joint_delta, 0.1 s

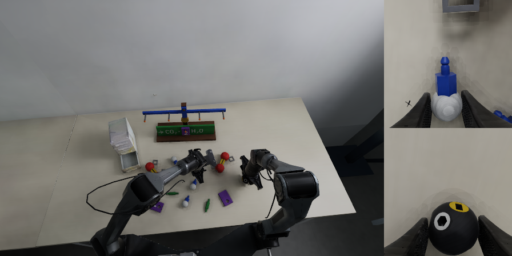R joints 0 97 -40 3 40 73, 240 -296 34, -2 3 -100, -97 -26 1, 50. L joints -53 133 -96 11 53 17, 316 -53 25, 24 2 -97, -94 -23 -24, 30. Camera -87 -25 983, 56 -3 -83, -9 -100 -3

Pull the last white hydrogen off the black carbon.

R502505502493492508513 L500505497503482505514
